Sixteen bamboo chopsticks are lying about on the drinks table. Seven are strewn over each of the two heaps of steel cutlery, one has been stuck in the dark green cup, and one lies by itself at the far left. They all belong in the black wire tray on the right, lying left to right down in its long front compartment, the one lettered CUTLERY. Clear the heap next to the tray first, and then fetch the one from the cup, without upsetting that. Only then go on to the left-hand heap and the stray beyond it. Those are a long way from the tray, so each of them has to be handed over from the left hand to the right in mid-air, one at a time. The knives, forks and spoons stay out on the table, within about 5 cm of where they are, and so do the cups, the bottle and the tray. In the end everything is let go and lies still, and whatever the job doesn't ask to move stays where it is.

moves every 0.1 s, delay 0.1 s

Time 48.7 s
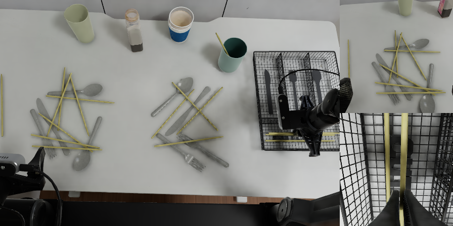C570 R597706307499600502498498600004 L426648286502554584600502497100

R501513496
R500508494
R500507493498502501498
R500507492497501501498
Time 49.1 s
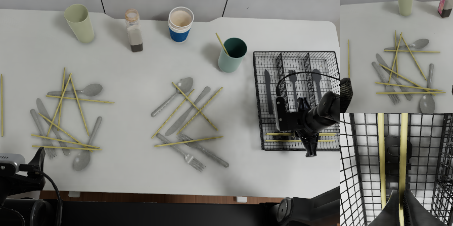C570 R597710308499600503498497600004 L426648286502554584600502497100

R500506494
R500503497499501501514
R500502497499501501512
R500488497499500500507
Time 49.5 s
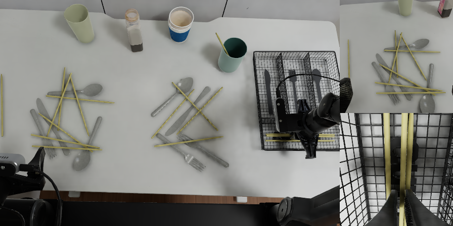C570 R597710307498600502499498600011 L426648286502554584600502497100

R499473498
R490458502500497500500
R482448507500494499500
R471459513501489499500
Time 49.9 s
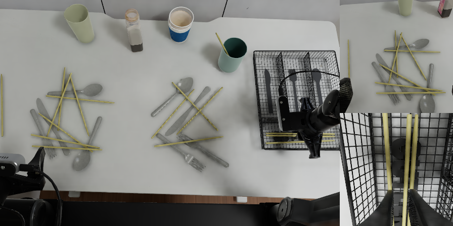C570 R596703306498600501498499600014 L426648286502554584600502497100

R464473514501487498500
R462483515502486498500
R461488516502485497500
R461491517503485497500
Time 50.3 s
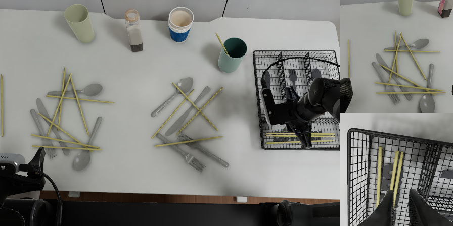C570 R584696310498600501483499599014 L426648286502554584600502497100

R461493517503485497500
R461496517502485497500
R461498517501485497500
R461498517501485497500
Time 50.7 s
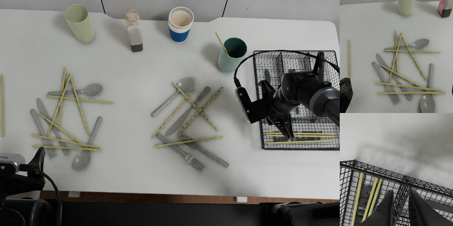C570 R570695316500600503466497594014 L426648286502554584600502497100

R461498516501484497500
R460498516502484497500
R460498516502485497500
R460498516502485497500
